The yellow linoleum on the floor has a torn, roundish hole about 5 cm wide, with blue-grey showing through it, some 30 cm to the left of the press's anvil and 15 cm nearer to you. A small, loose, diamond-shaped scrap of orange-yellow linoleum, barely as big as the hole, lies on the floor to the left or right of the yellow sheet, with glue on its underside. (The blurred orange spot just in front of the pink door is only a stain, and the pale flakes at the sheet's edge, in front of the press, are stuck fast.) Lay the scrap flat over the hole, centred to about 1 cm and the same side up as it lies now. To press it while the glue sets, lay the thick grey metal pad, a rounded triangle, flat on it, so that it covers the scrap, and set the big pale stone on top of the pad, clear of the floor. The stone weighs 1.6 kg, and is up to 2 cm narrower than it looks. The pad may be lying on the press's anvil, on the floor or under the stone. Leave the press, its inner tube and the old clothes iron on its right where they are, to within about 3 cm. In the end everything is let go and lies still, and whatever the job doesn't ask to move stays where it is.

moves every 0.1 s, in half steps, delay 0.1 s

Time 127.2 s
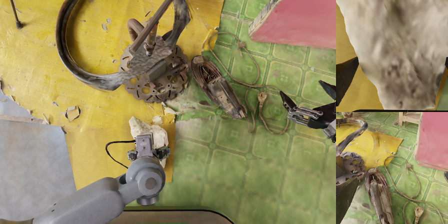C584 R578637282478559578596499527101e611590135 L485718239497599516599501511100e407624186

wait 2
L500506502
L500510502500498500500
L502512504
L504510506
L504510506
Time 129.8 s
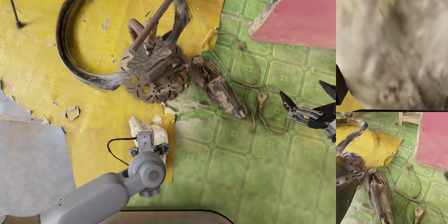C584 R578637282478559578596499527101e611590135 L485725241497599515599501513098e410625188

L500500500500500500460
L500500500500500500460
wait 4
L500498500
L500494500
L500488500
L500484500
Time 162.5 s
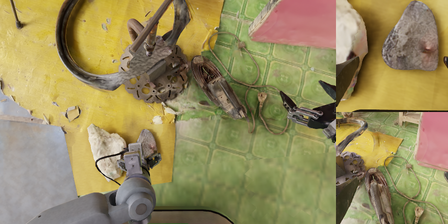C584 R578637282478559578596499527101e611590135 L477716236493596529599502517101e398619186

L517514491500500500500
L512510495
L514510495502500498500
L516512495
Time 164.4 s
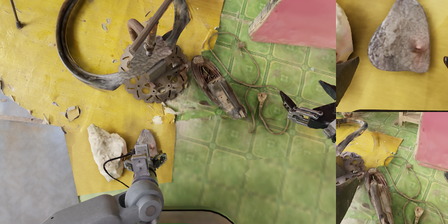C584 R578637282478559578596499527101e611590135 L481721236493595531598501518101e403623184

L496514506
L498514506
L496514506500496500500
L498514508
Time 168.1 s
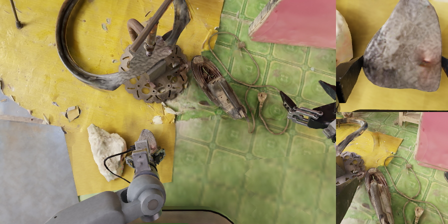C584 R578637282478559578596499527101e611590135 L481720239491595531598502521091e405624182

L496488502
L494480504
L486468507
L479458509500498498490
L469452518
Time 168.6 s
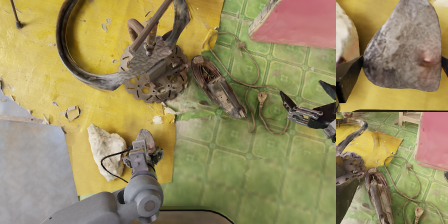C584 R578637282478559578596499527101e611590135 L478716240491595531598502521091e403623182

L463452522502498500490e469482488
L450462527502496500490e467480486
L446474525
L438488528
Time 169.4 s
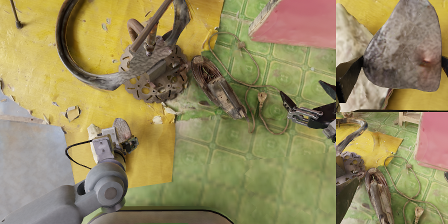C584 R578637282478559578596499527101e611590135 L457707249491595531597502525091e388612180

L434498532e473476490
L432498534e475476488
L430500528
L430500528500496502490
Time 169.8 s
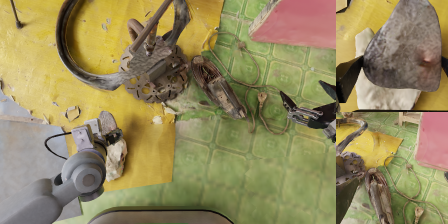C584 R578637282478559578596499527101e611590135 L444707255491595531597501526091e382607179

L430500530
L432498534502496500490
L430498534
L430498532
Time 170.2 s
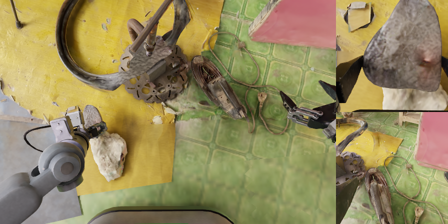C584 R578637282478559578596499527101e611590135 L431707261490595531596501528091e376601179

L430498532500496502490
L434506530e492488498
L440514528e496494496
L445528521500496502490
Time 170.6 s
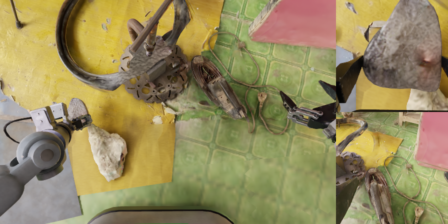C584 R578637282478559578596499527101e611590135 L419708267490595531596501529091e373597179

L449538517
L463546516500496500490
L475548510
L482538505
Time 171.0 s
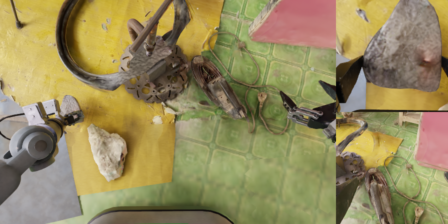C584 R578637282478559578596499527101e611590135 L411716270489595530595501530091e374599180

L488530503
L492526505
L494524504
L494518504
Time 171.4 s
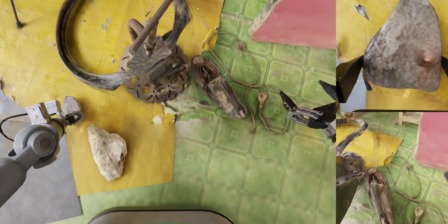C584 R578637282478559578596499527101e611590135 L409722270489595530595501531091e376601181

L494514504
L498514504
L498516504
L498512504
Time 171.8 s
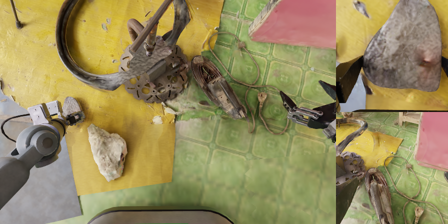C584 R578637282478559578596499527101e611590135 L409725270489595530595501531091e378602181

L498506504
L498504504
L500504504
L498504502
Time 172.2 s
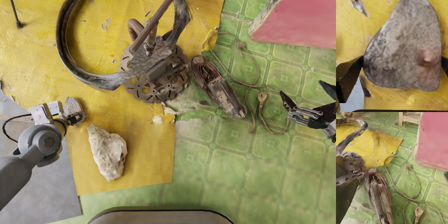C584 R578637282478559578596499527101e611590135 L409727270489595530595501531091e378603182

hold
hold
hold
hold
R492506498498500502460 L500498502502498500514
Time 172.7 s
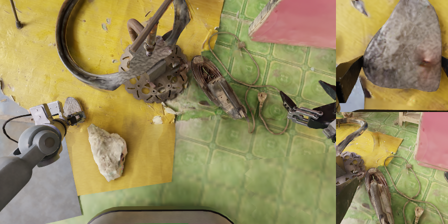C584 R578637282478559578596499527101e611590135 L408727270489595530595501531091e379603182

R484512497496498504460 L500498502500498500510
R466524494490496505460e533472524 L502500498500500500509
R456534491486496507460e544464535
R447542485483494509460 L500500498
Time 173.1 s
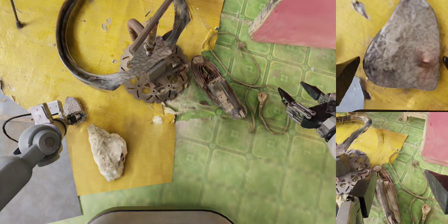C584 R573640281475562574596504528054e614588138 L408727271489594531595501531100e379604182

R443544484481494511460
R451538489483494509468e533482546
R450536491485494509482e539472555 L500492498
R449544489482492507500 L498486498
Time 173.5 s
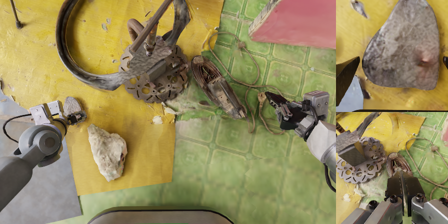C584 R562648278467569565594515531002e620586146 L409727271489595531595501531100e378603182

R445544489481494509500 L498484500
R446540491483494509500e515500553 L500478498
R443544488483494511500e519496555 L502472496
R451544489483494509500 L502468496498502500500
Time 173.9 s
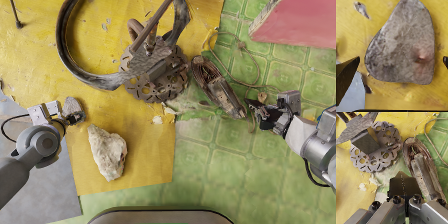C584 R550657275459574554591526533000e623587156 L409723270489595531595501532100e377602181

R447544487481494509500 L509468491
R444542490481494511500e501516554 L515464487498504500500
R444542490483494511500e504506558 L517466483
R450544491484494507500 L521472481496506500500
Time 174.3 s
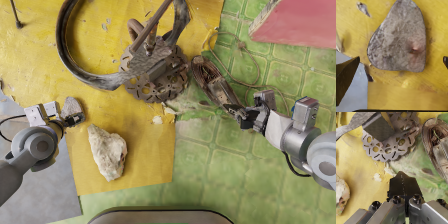C584 R538665272451577542587538533000e623590166 L411717268489595529595502530100e374599180

R447544489481494509500 L526478474496506500500
R446542491483496511500 L528480474496506498500
R449544489483496509500 L530488468494506498500
R445546487481494509500e492506566 L532494466494508500500
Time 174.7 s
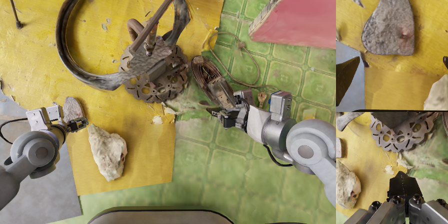C584 R527674270444577530582548530000e621593177 L416712263491596527596502526100e373596178

R447544489481494509500e492506570 L534496462494508500500
R448544491481494509500 L534498462494508500500
R446544491481494509500 L534500462494508498500
R448544491483494509500 L534502462494506498500
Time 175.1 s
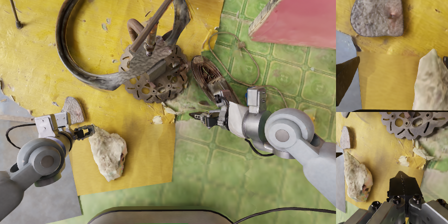C584 R515682267437576517577558527000e618596189 L422711256493597524598502521100e373596178

R449544489483494509500 L537500460494506500500
R447546487483494509500e472512560 L541500460494508500500
R454542491486496507500 L538502462494508498500
R454542493488496505500 L538502462494508498500
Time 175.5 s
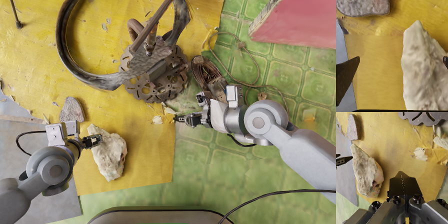C584 R503691264431573505572566523000e613599200 L429711249494598520599503517100e373597177

R448542491488496505500e461518546 L541500456494508500500
R458532491490498505500e473506542 L534500464496506500500
R462532494494498504500 L536500462494508498500
R452538493494498502500 L541502456494510498500
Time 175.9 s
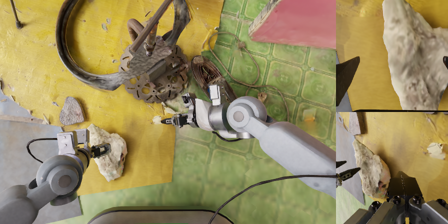C584 R494698262428570498568571519000e606603208 L436711241496599517599503512100e374599176

R464524492 L532502470496506498500
R466524494496500502500e478498537 L524502473496504500500
R458536493496500502500e467500544 L524500473496504500500
R443540486496496502500 L526502474496506500500
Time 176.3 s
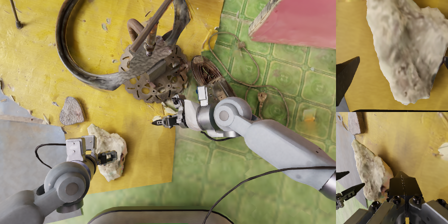C584 R485703260427568495567573517000e599606213 L442712235497599514600502508100e376600175

R443540486494496502500 L517502481e501500512
R446540491494498502500 L508502493e497496514
R448540491494498502500e448510535
R472528494e468494536 L496500504
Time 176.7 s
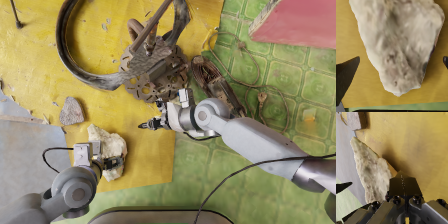C584 R472710257425566491564575515000e589610218 L446712232497599512600502505100e376601176

R480524497
R476524498498500500500
R466520492
R482518493e476494525
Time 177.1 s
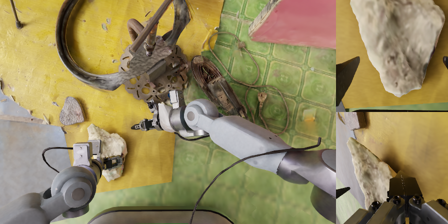C584 R466715257425565489564576514000e582611223 L445712232497599513600502505100e376601177

R488516495498500500500e480490527
R488514499 Le495494510
R486510501498500502500 Le495492512
R488510499
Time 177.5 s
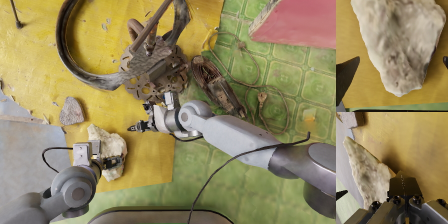C584 R462717256425565488563576513000e577610226 L445712232497599512600502505100e376601177

R492512498e483492519
R490510493e483490521
R492508498
R492504501
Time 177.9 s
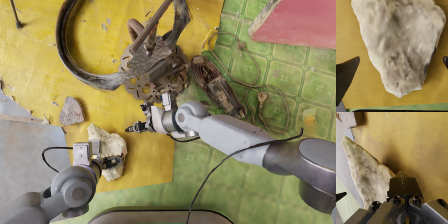C584 R460719255424564488563577513000e574610229 L445712232497599512600502505100e376600178

R496502502
hold
hold
hold
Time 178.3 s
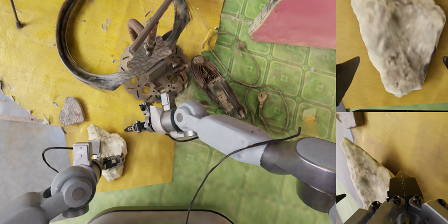C584 R460720255424564488563577513000e574610229 L445712232497599512600502505100e376600178

hold
L500504500
L500510500
L500512500
L502512500
L504514500
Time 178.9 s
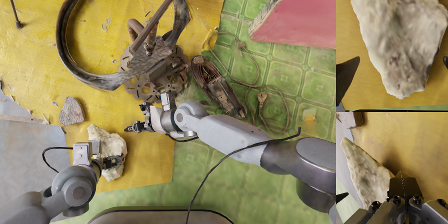C584 R459720255424564488563577513000e573610229 L445714232497599512600502505100e376601178

L504514500
L502514500
L502512500
L502512500
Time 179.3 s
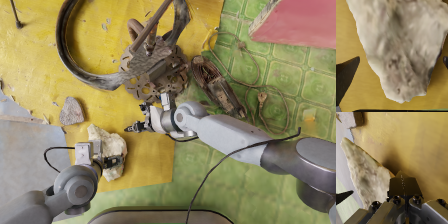C584 R459720255424564488563577513000e573610229 L445717232497599512600502505100e377602178

L504512500498500498500
L502514500
L502514502
L502512502
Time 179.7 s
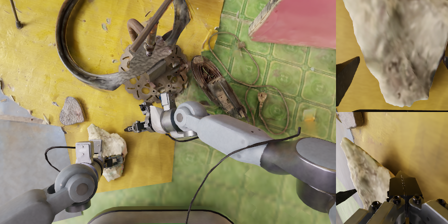C584 R459720255424564488563577513000e573610229 L445719232498599512600502506100e377602178

L502512502
L502514502
L504514500
L504514502
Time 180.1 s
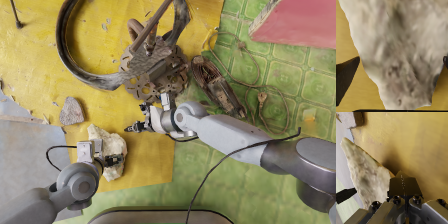C584 R459720255424564488563577513000e573610229 L445722232498599511600502506100e378603179

L504512502
L502512504
L502514502
L502514502
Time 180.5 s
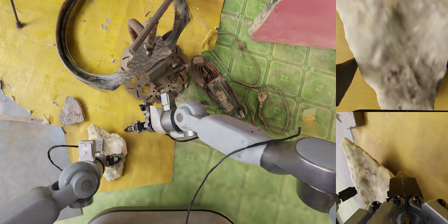C584 R459720255424564488563577513000e573610229 L445724233498599511600502506100e379605179

L502514502
L504514504
L502514504
L502512502
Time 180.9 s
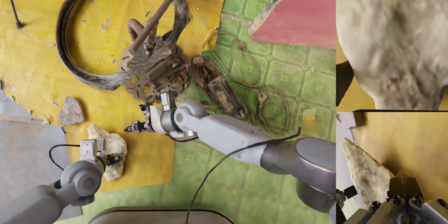C584 R459720255424564488563577513000e573610229 L445727233498599511600502506100e381606179

L502512502
L502514504
L502514504
L502508502
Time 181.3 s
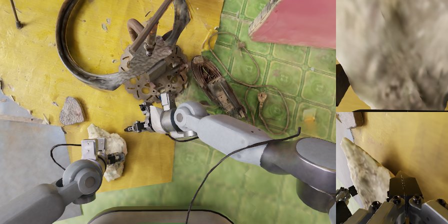C584 R459720255424564488563577513000e573610229 L445730233498599511600501506100e382607180

hold
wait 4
L500500504
L499500508
L499500510
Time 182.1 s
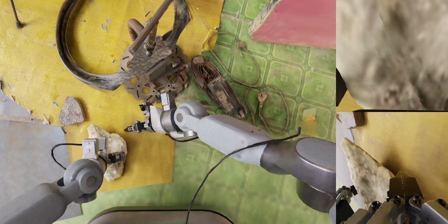C584 R459720255424564488563577513000e573610229 L445731234498599512600502505100e382607180

L499500510
L499500510
L499498512
L499498510
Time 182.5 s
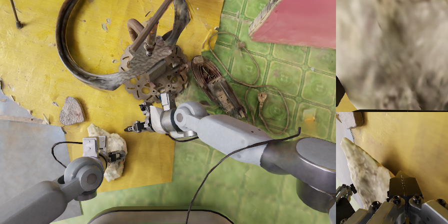C584 R459720255424564488563577513000e573610229 L445731235498599511600502505101e383608181

L499498510
L499498510
L499498508
L499498508
L499498508
L499498508
L500498506
L500498506
L500498504502500500460
L500498504502500500460
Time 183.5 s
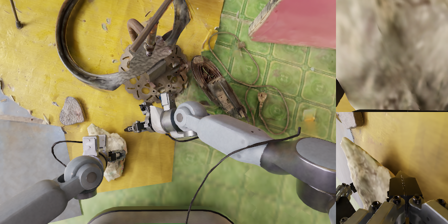C584 R459720255424564488563577513000e573610229 L445731236498599511600502505102e383608181

L500498502500500500460
hold
hold
hold
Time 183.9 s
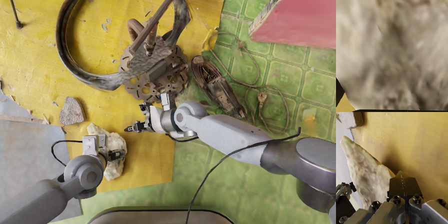C584 R459720255424564488563577513000e573610229 L445731236498599511600502505102e383608181

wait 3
R496502498
R492504496
R490506493
R491508491e485496511
R493508492e485494513
R492506494
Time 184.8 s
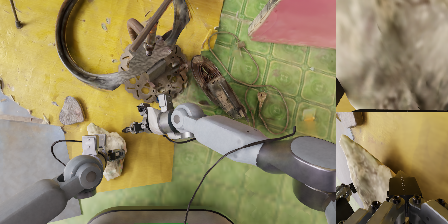C584 R457721254424564488563577512000e571610230 L445731236498599511600502505102e383608181

R492504498
R490504495
R492506494
R493508492
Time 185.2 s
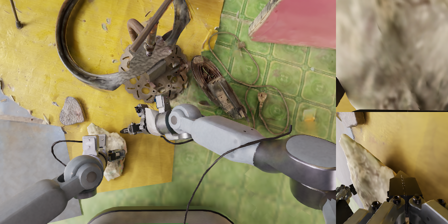C584 R455721253424564488563577513000e570610231 L445731236498599511600502505102e383608181

R493508492e486498507
R492508494e486498507
R494504496
R496502498
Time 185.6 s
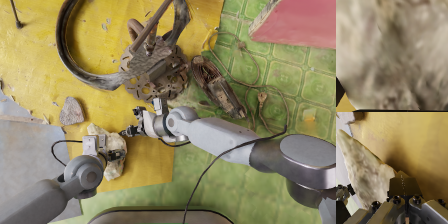C584 R453723251424564488563577513000e568610231 L445731236498599511600502505101e383608181

R496502494
R497500492
R495500490
R495500488
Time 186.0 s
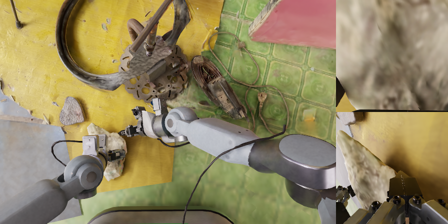C584 R453723251424564488563576513000e567610231 L445731236498599511600502505101e383608181

R495500486
R493500484
R491500481e494498506
R500500500500500500500
